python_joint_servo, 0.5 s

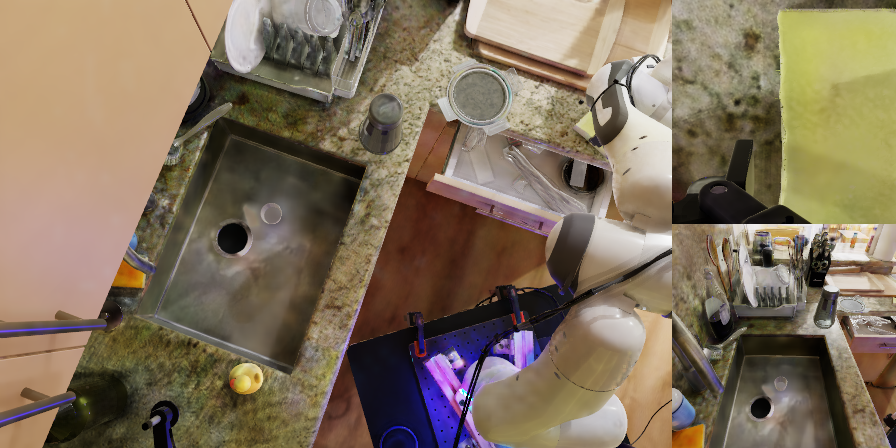R joints -19 35 -24 -99 19 129 -82, 502 -429 186, -2 2 -100, -48 88 3, 89. Camera 274 299 1387, 16 -4 -99, -28 -96 0
arm.servo_j([-0.333, 0.615, -0.427, -1.733, 0.326, 2.246, -1.426])
arm.gripper.move(0.089)

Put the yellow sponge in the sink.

arm.servo_j([-0.331, 0.614, -0.422, -1.771, 0.335, 2.309, -1.435])
